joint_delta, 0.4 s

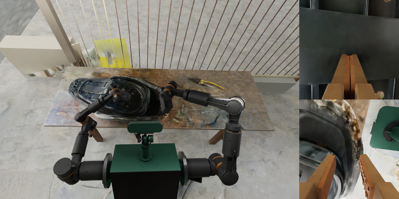R joints 71 89 144 82 140 -64 -39, 389 -118 248, 7 10 -99, -99 -10 -8, 23. L joints -19 90 -32 -78 -55 105 -47, 561 168 111, 33 -11 -94, -30 -95 0, 0. Camera -139 6 1196, 53 -4 -85, -3 -100 2

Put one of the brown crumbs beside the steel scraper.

R415583501448532524506499
